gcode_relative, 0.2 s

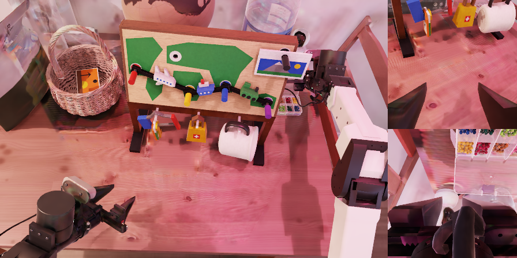R 649 -363 85, 72 -3 -70, -1 100 -5, 30. L 259 146 130, 66 -55 -51, -52 -83 22, 64. Camera 0 4 849, 52 -3 -85, -1 -100 3

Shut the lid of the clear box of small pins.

T1 G91 G1 X3.1 Y0.1 Z-3.4 A0.1 B-0.1 C0.0 S31.6
T2 G91 G1 X0.0 Y0.0 Z0.0 A0.0 B0.0 C0.0 S64.9
